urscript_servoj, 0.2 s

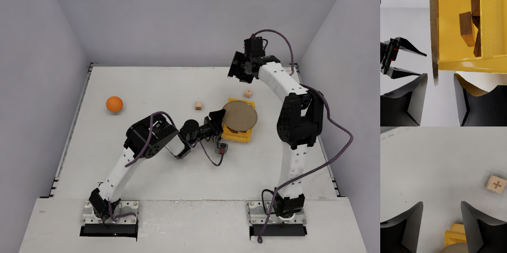R joints 10 124 106 -28 2 29, 551 -188 142, 67 11 -74, -16 -95 -28, 55. L joints -47 141 63 77 17 94, 387 -127 78, 45 -89 -3, -2 2 -100, 41. Camera -115 15 870, 49 0 -87, 0 -100 0
servoj([0.1681, 2.1708, 1.8488, -0.4965, 0.0407, 0.5109]) # right
rq_move(102) # right
servoj([-0.8140, 2.4580, 1.0977, 1.3521, 0.3040, 1.6449]) # left
rq_move(142) # left

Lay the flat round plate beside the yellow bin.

rq_move(101) # right
servoj([-0.8202, 2.4625, 1.1241, 1.3377, 0.2731, 1.6392]) # left
rq_move(144) # left
